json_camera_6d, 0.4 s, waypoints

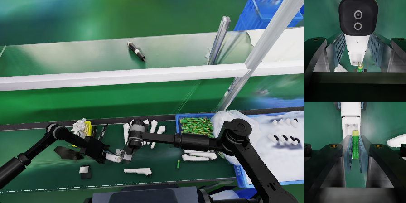R -162 311 1129, -27 40 88, 22 -86 45, 8. L -237 316 1156, 47 50 73, 21 -86 46, 34. Camera 1194, -1 -46 -89
{"right": {"position": [-0.162, 0.311, 1.129], "rotation": [-0.939, -0.311, -0.146, 0.216, -0.864, 0.454], "gripper": 0.008}, "left": {"position": [-0.237, 0.316, 1.156], "rotation": [-0.858, 0.061, 0.510, 0.210, -0.864, 0.458], "gripper": 0.034}}

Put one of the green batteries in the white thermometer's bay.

{"right": {"position": [-0.171, 0.317, 1.140], "rotation": [-0.939, -0.310, -0.148, 0.214, -0.864, 0.455], "gripper": 0.000}, "left": {"position": [-0.237, 0.316, 1.156], "rotation": [-0.858, 0.055, 0.510, 0.216, -0.863, 0.457], "gripper": 0.023}}
